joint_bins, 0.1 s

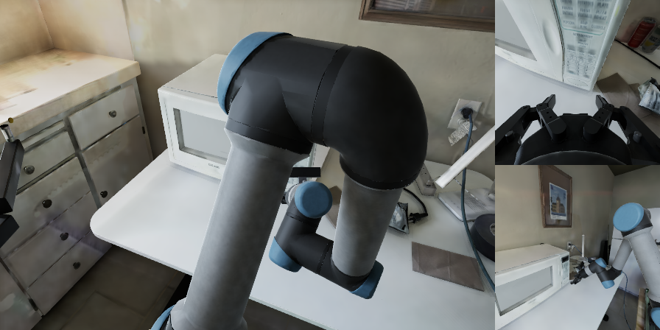R joints -193 -59 137 -210 -65 -24, 569 108 86, 69 26 -67, 35 -94 0, 85. Camera -129 -6 728, 75 28 -60, 35 -94 1

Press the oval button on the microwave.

128 128 128 128 128 128 255
